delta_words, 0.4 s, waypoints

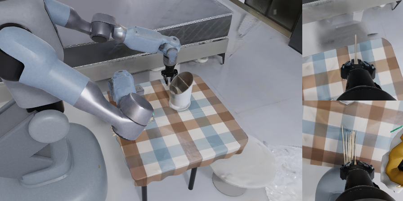R -117 965 853, 0 100 0, 48 0 -88, 12. L 105 964 1201, 2 98 17, 100 -4 9, 19. Camera 977, 0 67 74, 100 0 0

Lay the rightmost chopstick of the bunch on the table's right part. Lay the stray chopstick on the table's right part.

R right 0 tipaway 0 close 12 L tipaway 0 close 19
